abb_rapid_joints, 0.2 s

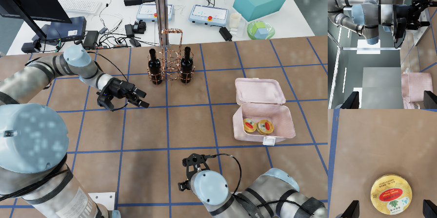R joints 122 -104 150 -137 -91 23, 160 -110 56, 0 0 -100, 18 -98 0, 88. L joints -84 -122 -86 -150 35 -92, 460 74 255, -47 -89 0, 0 0 -100, 88. Camera 183 -16 789, 41 4 -91, -2 -100 -5
T_ROB_R: MoveAbsJ [122.3,-103.7,149.7,-136.9,-90.8,22.7], vmax, fine, tool0;
T_ROB_R: g_MoveTo 87.9;
T_ROB_L: MoveAbsJ [-83.8,-122.5,-86.2,-150.1,35.4,-92.4], vmax, fine, tool0;
T_ROB_L: g_MoveTo 88.2;

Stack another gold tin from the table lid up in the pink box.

T_ROB_R: MoveAbsJ [122.0,-101.0,151.5,-141.5,-90.7,22.4], vmax, fine, tool0;
T_ROB_R: g_MoveTo 87.7;
T_ROB_L: g_MoveTo 88.0;
